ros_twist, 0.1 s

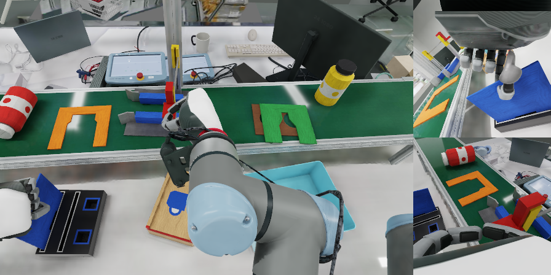R 553 65 376, 42 77 -48, 88 -47 0, 0, tips -24 112 197, -22 128 202, -33 93 138, -54 91 136, -77 93 132. L 409 441 169, 47 7 -88, 4 -100 -6, 3, tips 4 119 189, 7 138 192, 21 107 130, 41 110 127, 63 116 119. Camera 182 11 825, 56 -6 -83, -4 -100 5

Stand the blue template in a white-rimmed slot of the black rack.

right_twist: {linear: {x: 0.000, y: 0.000, z: 0.000}, angular: {x: 0.00, y: 0.00, z: 0.00}}
right_gripper: {position: 0.000}
right_thumb: {thumb_x: 0.000, thumb_y: 0.000, thumb_z: 0.000}
right_index: {index_x: 0.000, index_y: 0.000, index_z: 0.000}
right_middle: {middle_x: 0.000, middle_y: 0.000, middle_z: 0.000}
right_ring: {ring_x: 0.000, ring_y: 0.000, ring_z: 0.000}
right_little: {little_x: 0.000, little_y: 0.000, little_z: 0.000}
left_twist: {linear: {x: -0.009, y: 0.000, z: -0.009}, angular: {x: 0.00, y: -0.05, z: 0.00}}
left_gripper: {position: 0.000}
left_thumb: {thumb_x: 0.000, thumb_y: 0.000, thumb_z: 0.000}
left_index: {index_x: 0.000, index_y: 0.000, index_z: 0.000}
left_middle: {middle_x: 0.000, middle_y: 0.000, middle_z: 0.000}
left_ring: {ring_x: 0.000, ring_y: 0.000, ring_z: 0.000}
left_little: {little_x: 0.000, little_y: 0.000, little_z: 0.000}
